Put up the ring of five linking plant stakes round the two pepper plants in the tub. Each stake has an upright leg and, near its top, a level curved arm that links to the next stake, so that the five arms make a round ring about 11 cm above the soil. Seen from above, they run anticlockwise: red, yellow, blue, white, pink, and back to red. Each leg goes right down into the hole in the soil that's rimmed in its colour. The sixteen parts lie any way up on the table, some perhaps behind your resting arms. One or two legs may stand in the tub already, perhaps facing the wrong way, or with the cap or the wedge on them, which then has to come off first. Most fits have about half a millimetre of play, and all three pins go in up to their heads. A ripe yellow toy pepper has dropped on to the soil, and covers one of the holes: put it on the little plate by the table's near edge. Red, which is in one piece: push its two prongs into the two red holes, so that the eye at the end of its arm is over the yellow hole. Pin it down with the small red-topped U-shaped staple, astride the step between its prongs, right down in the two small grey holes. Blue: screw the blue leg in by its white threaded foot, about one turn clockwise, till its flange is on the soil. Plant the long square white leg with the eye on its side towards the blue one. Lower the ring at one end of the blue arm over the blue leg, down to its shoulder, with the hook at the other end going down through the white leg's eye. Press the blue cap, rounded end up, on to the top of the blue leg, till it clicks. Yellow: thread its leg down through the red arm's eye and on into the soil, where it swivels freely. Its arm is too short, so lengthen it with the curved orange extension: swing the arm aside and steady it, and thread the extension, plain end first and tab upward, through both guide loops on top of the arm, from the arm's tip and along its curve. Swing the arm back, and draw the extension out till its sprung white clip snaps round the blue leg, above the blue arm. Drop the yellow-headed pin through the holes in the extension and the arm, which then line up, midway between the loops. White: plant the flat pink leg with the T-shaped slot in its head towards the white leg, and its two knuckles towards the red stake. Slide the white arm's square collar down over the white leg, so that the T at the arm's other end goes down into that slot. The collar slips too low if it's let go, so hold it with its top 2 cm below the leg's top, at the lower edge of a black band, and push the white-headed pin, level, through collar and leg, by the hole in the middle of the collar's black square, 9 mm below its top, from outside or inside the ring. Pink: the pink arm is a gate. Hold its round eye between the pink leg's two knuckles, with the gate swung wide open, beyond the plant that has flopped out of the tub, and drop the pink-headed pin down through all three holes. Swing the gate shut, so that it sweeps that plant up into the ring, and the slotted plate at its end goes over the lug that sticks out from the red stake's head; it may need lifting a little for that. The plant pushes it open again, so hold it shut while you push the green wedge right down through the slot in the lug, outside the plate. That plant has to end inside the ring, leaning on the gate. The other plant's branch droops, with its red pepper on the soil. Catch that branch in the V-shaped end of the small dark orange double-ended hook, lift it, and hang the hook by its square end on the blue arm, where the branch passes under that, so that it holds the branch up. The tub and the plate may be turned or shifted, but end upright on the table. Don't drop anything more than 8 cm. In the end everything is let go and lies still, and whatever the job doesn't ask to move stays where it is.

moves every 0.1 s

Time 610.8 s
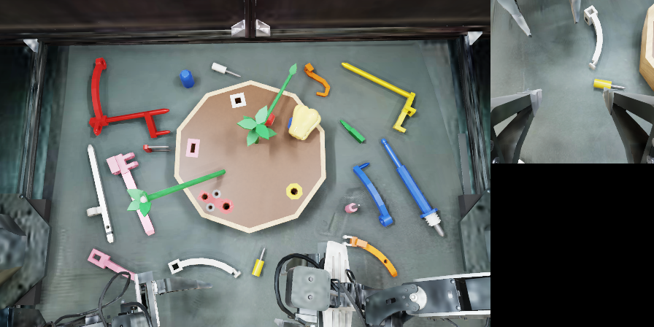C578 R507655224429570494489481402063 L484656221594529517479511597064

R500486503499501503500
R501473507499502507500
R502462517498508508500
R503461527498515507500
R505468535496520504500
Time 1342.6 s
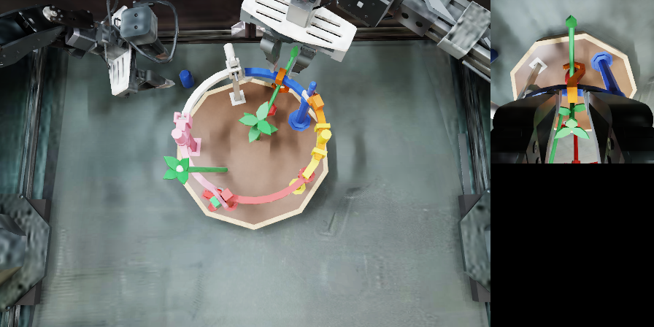C578 R511637312491598485411498545021 L462664326567574503494501600046

R500502501
R500502501
R500502501
R500502501
R500502501
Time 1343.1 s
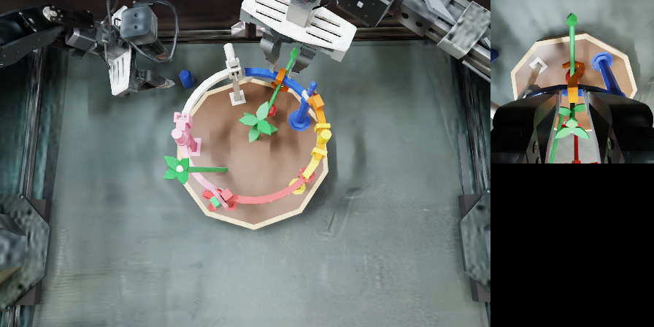C578 R511637312490598485411498545021 L462664326567574503494501600046

hold
hold
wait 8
R501493501
R501486502
R501480502
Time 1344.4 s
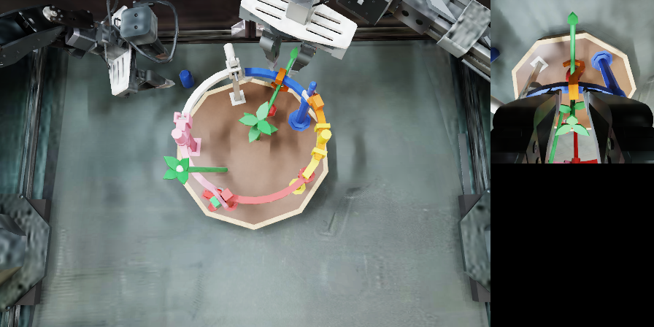C578 R511634312491598485410498544021 L462664326567574503494501600046

R501479502
R502478503
R502478503
R505481507505504500500
R507483510509506501500
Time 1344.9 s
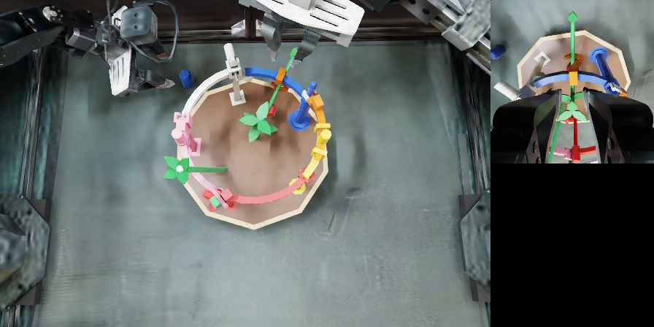C578 R511627313491599487411497545021 L462664326567574503494501600046

R507481514515507502500
R507478515519508502500
R505478516522508502500
R502478514522506502500
R501476515523505503500
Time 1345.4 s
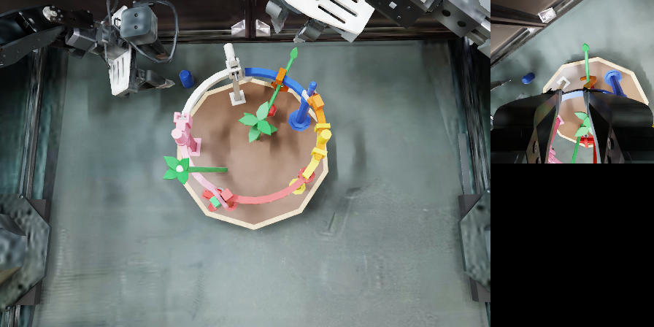C578 R512620320488598516417481552021 L462664326567574503494501600046

R502474515523504503500
R501471515523503504500
R500470514523503505500
R499467513523501506500
R497466511523500506500
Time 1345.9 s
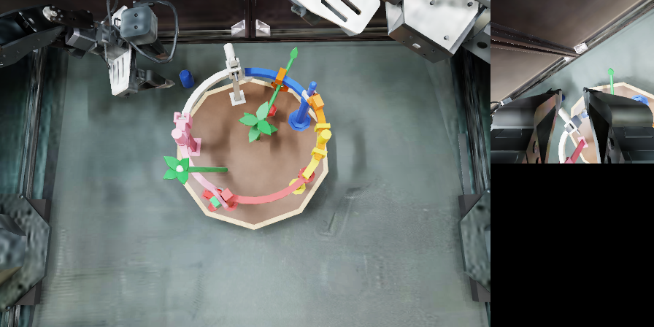C578 R511609327482586547422458546021 L462664326567574503494501600046

R496464509523499506500
R495463506523497507500
R494461503523496507500
R493459501522495508500
R492458498522493507500
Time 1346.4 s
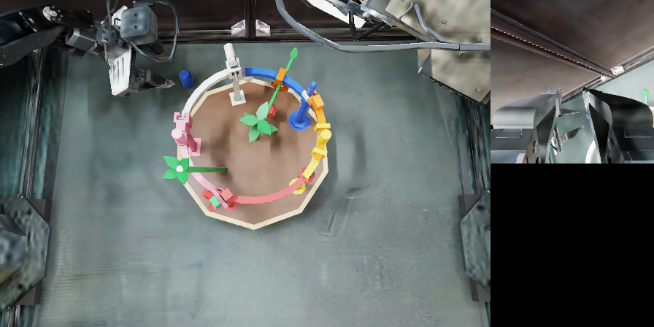C578 R507594329470564570427437527021 L462664326567574503494501600046

R491459494522492507500
R490458490521491508500
R488458486520490508500
R487460482519489507500
R488462480519488507500
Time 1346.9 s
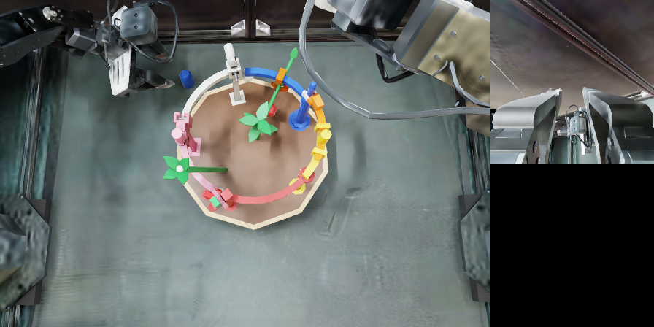C578 R501577324453538580435424498021 L462664326567574503494501600046

R492474484513491504500
R493477483512491503500
R493480482511491503500
R493479481511491503500
R495487486508494502500
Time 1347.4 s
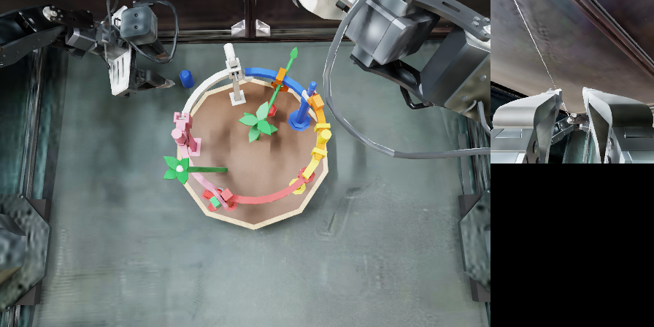C578 R497567316441521578442422478021 L462664326567574503494501600046

R497490488507495501500
R497491488506495501500
R497491487506494501500
R497493487505495500500
R498495490504496500500
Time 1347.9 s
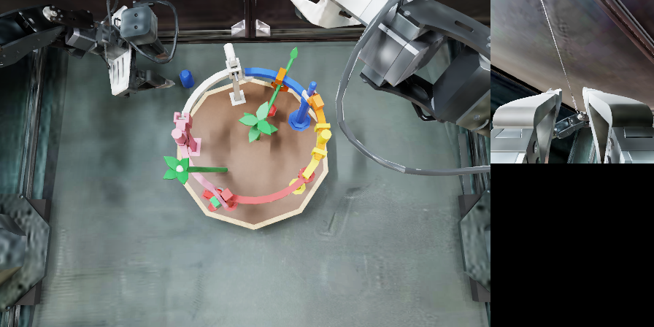C578 R496563312436514575446422468021 L462664326567574503494501600046

R498496491503496500500
R498496491504496500500
R498496492504497500500
R498497493504497500500
R499499494502498500500
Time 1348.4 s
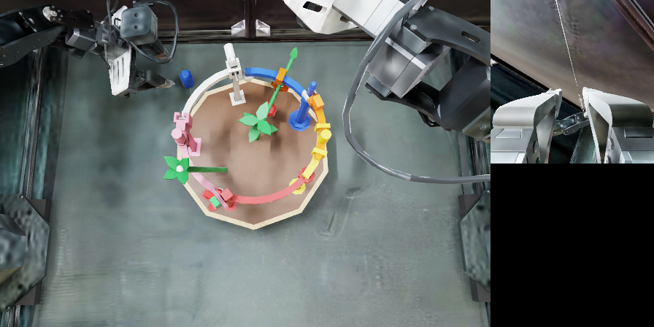C578 R495560309432510573449423463021 L462664326567574503494501600046

R500501497
R501502498
R501501498
R501502498
R501501498
R501502498
R501501498
R501501498
R501501498
R501502498
R501502498
R501502498
R501502499
R500502498
R501502499
R501502498
R501502498
R501502498
R500502498
R500503498
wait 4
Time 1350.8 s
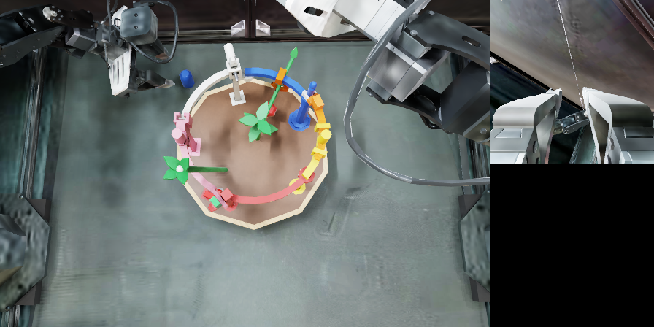C578 R495561308432510572449423463021 L462664326567574503494501600046

hold
R497493487505494501500
R493486474508489502500
R492485473508489502500
R492486469508488502500
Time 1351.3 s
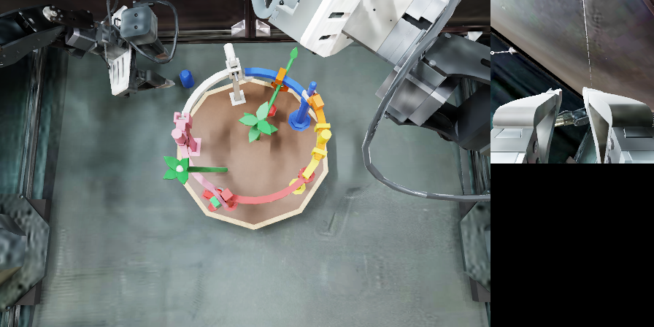C578 R493556301424503565455425451021 L462664326567574503494501600046

R492488466509487502500
R494490470508489501500
R494492467508488500500
R495494464508486500500
R495495468507487500500
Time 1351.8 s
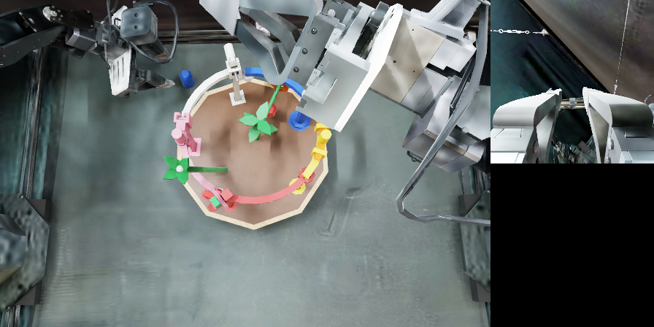C578 R491552286413494549468431435021 L462664326567574503494501600046

R496498466507487499500
R497500463508486499500
R498501465507487499500
R499503464507487498500
R500506463507487497500
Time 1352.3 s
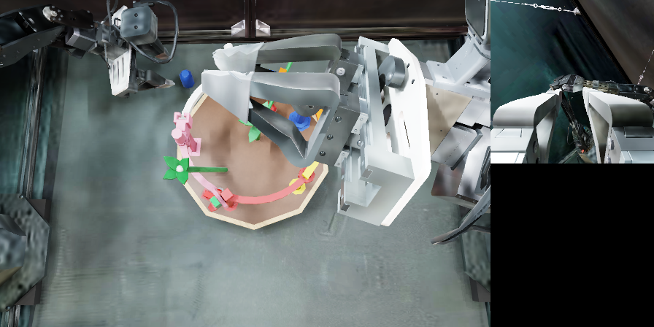C578 R492551270405490530482439423021 L462664326567574503494501600046

R500506465506488497500
R502508465506487496500
R503512464506487496500
R504512467506488496500
R505515465506487495500
